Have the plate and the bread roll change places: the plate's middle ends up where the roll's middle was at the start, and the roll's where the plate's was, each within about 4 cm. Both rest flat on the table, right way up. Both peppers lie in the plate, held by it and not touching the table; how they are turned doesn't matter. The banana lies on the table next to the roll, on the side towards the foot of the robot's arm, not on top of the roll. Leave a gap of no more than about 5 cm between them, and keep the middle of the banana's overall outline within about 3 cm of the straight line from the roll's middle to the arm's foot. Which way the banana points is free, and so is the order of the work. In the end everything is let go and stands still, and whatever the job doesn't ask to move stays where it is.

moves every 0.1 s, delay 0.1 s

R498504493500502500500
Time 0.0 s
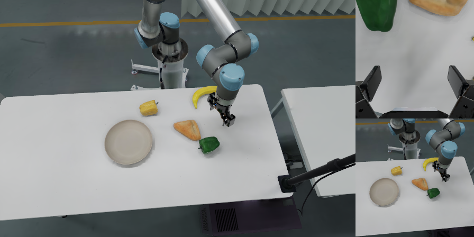C563 R545713358505600503553500415088

R496508485500503501500
R492518467499508502500
R489525455498512503500
R488528450498515503500
R489525455498513503500
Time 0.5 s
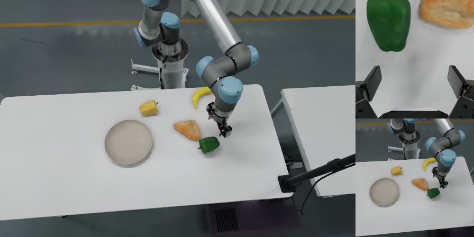C563 R542720346502600501543500410088

R492518467499509502500
R494513478499505501500
R498505489
R499502495
hold
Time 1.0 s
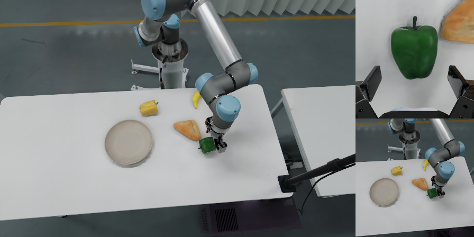C563 R539726335500600500534500406088

hold
hold
R500511500
R500521501
R500530502
R500530502
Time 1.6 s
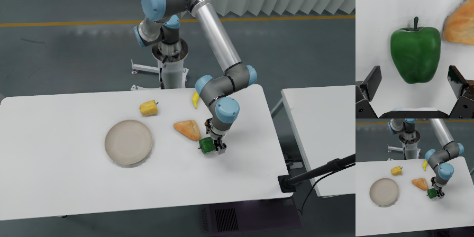C563 R539731335500600500533500406088

R501524501
R501517501
R501508501
R500504501
R501500501501500500460
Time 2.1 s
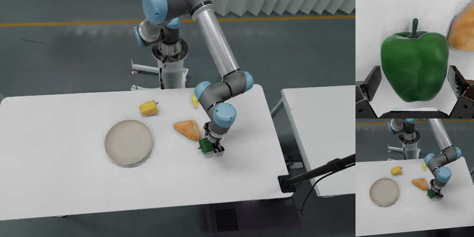C563 R539739335500600500533500406088

R501500501500500500460
R501500500500500500460
R500500500500500500460
R500500501501500500460
R500501501501500500460
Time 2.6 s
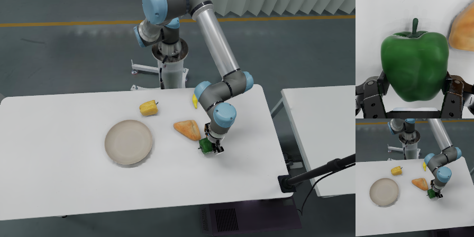C563 R539739335500600500533500406063

R501501500500500500460
hold
R500490500
R500480501
R496458500
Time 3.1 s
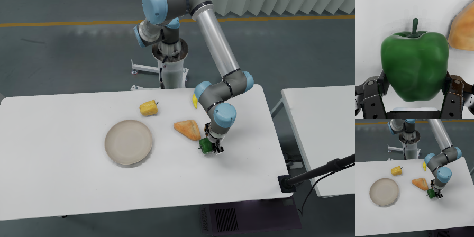C563 R539737335500600501533501406063

R493443499
R466453496
R442473495
R424491494
R425495494
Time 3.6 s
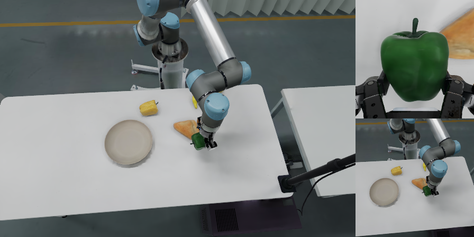C563 R522721334500600500533500406063

R424497494
R424498494
R424497495
R425498494
R424498494
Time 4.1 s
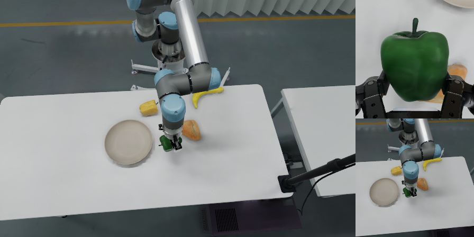C563 R491721332500600500533500406063

R424498493
R424499494
R425499494
R440509495
R454518496
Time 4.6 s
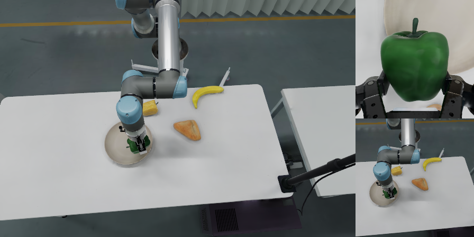C563 R458721330500600500533500406063

R478523498
R490522500
R499513501
R499506500
hold
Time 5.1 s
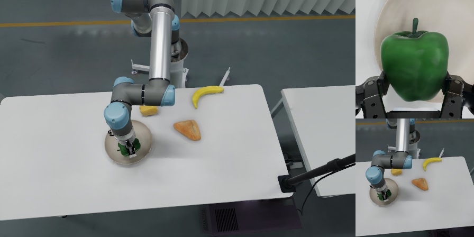C563 R449729329500600500533500406063

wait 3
R500506500
R500512500
R500519500
R500520500
R500516500
R500511500
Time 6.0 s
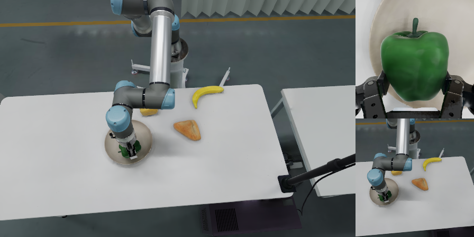C563 R449735329500600500533500406063

R500506501500500500519
R500505501500500500519
R500502501500500500519
R500501500500500500514
hold
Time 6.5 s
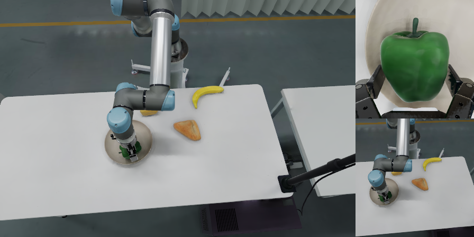C563 R449738329500600500533500406081

hold
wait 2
R500490500
R500480500
R500456500
R500439501
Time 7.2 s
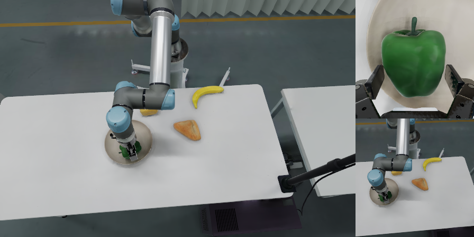C563 R449734329500600501533500406082

R497445525492504499460
R495463549485508497460
R493485571477513496460
R492490571473515495462
R492497574471516495476
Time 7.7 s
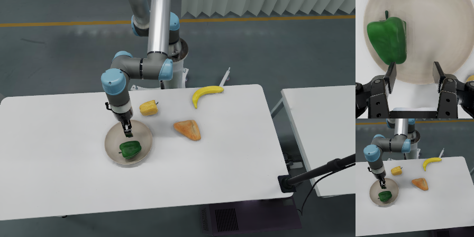C563 R447718346502598481523481405047

R491496573471515495487
R492503570476513496500
R491508567479511496500
R495523530489507497500
R498534496495503499500
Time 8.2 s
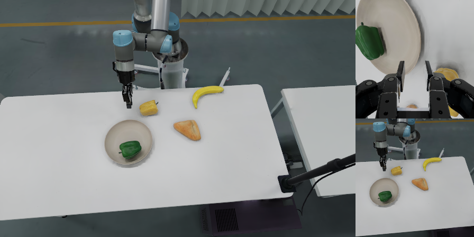C563 R443719378500583445501445417028

R501533475
R501523482
R501508491
R501503495
R501498499
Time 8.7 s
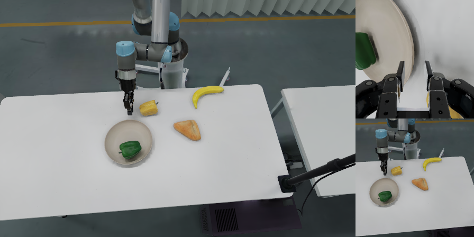C563 R443731373499582443500443418028

R501498499
R501498499
R501498499
R500498499
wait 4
R500508494
R500516489
R500524484
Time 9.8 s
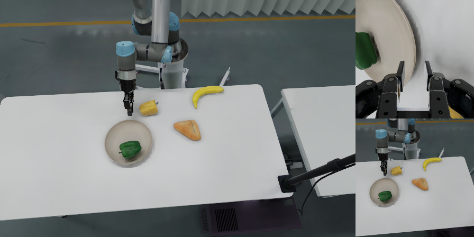C563 R443731371499582443500443418028

R500524484
R500519487
R500513491
R501507496
R501503498
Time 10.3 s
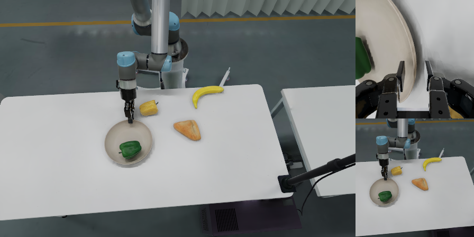C563 R443740366499582443500443418028

R500501500500500500472
R500501500500500500472
R500501500500500500472
R500501500500500500487
hold
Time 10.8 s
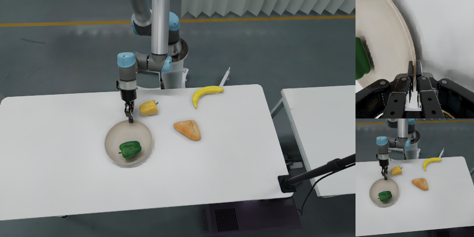C563 R443740365499582443500443418005

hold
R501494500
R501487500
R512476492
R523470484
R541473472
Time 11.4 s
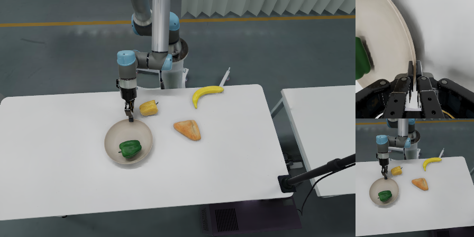C563 R447733363499582443500443418002

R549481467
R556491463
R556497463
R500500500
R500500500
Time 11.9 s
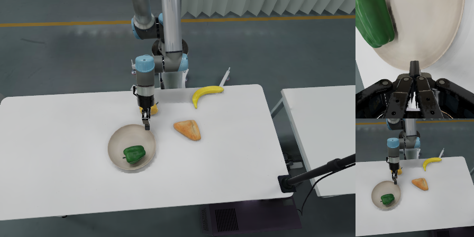C563 R466729350499582443500443418000

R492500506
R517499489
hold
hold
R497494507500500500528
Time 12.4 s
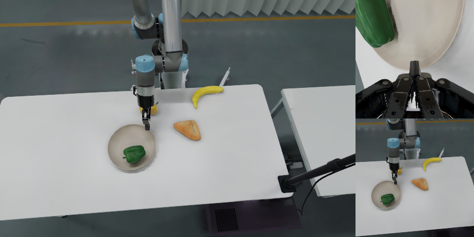C563 R465729351499582443500443418000

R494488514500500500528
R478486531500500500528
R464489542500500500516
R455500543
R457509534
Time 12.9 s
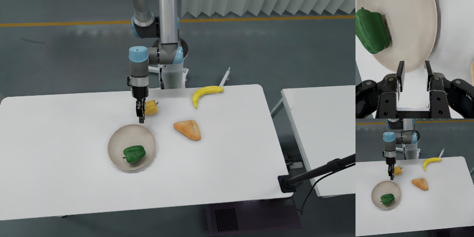C563 R455724364499582443500443418029

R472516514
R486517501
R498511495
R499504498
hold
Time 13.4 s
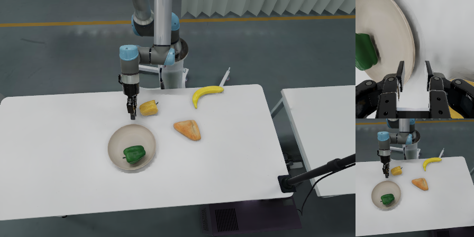C563 R447730367499582443500443418029

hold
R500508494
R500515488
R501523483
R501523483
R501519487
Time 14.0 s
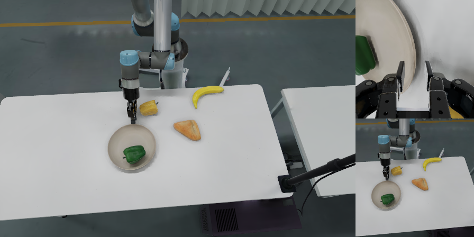C563 R447735363499582443500443418029

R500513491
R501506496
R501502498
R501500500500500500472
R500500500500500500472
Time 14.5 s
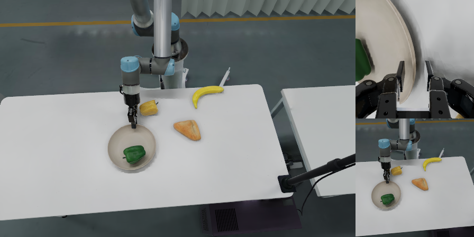C563 R447740360499582443500443418029

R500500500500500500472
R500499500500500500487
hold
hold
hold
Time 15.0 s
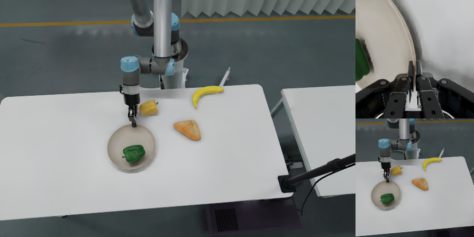C563 R447740360499582443500443418004

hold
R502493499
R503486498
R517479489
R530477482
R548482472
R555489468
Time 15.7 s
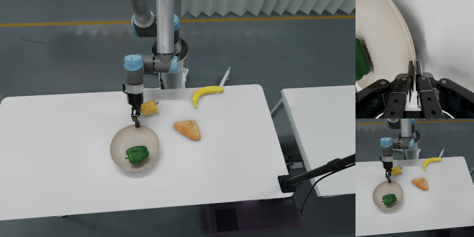C563 R455733355499582443500443418004

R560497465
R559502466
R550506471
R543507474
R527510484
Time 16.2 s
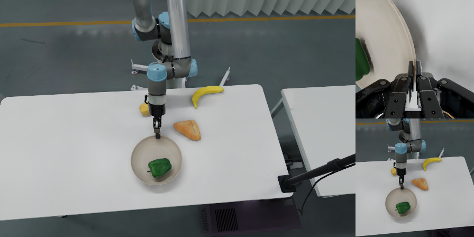C563 R479731341500582442500442418004

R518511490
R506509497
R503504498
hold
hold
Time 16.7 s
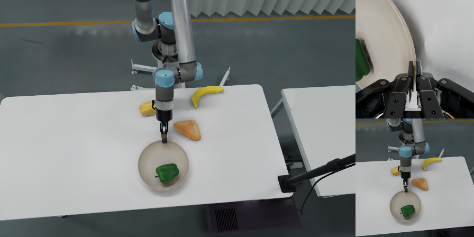C563 R485734337499582443500443418004

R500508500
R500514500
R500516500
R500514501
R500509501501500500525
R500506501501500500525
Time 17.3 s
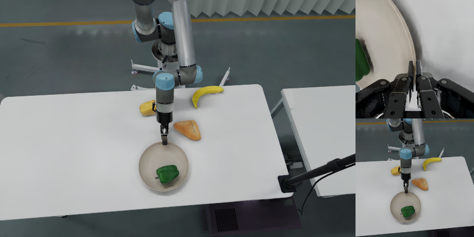C563 R485739337499582443500443418004

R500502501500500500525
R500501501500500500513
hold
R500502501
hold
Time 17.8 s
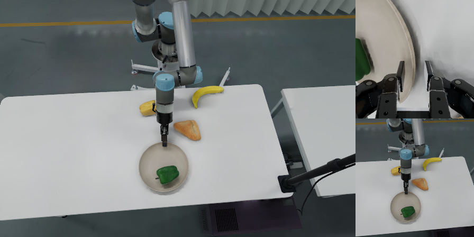C563 R485740337499582443500443418029

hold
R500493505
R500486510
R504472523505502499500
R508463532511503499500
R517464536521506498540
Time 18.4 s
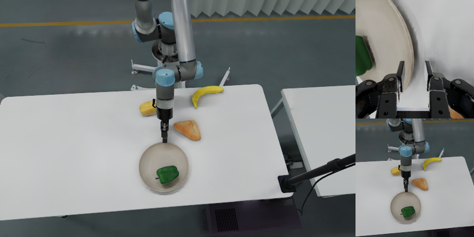C563 R486734342499584446498446416029

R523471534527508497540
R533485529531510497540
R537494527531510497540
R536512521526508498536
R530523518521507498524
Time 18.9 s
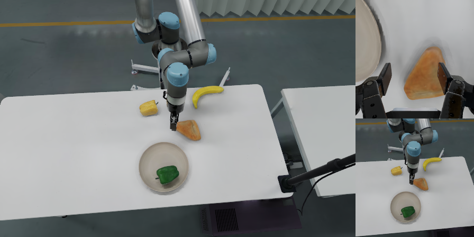C563 R499725356499599486485486402070

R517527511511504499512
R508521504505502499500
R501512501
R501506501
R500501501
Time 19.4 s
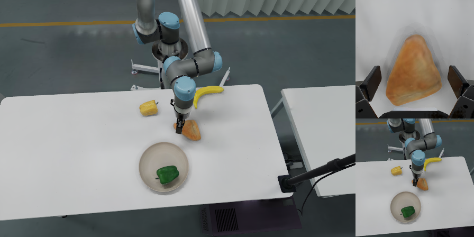C563 R505734360500600500480500402088

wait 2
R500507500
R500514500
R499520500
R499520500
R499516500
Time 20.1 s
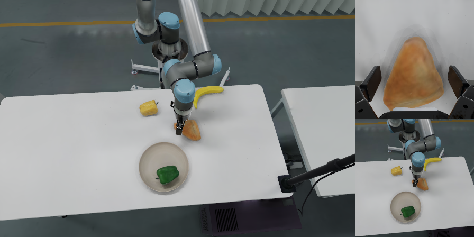C563 R505739360500600500480501402088

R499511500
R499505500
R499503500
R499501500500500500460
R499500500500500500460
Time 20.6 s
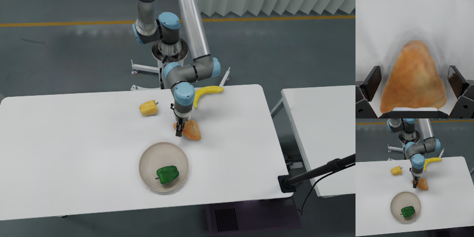C563 R505742360500600501480501402088

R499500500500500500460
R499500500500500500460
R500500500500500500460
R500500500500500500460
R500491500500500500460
